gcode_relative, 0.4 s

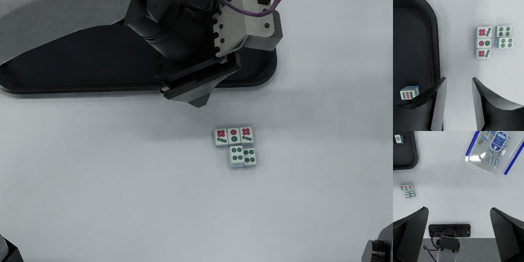R 271 -275 314, 49 0 -87, -1 -100 0, 87. L 261 -14 69, -2 -54 -84, -100 -5 6, 34. Camera -114 -1 717, 43 -1 -90, 0 -100 1

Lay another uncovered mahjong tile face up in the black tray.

T2 G91 G1 X-46.8 Y-27.8 Z-5.9 A0.0 B-0.4 C-0.2 S35.5
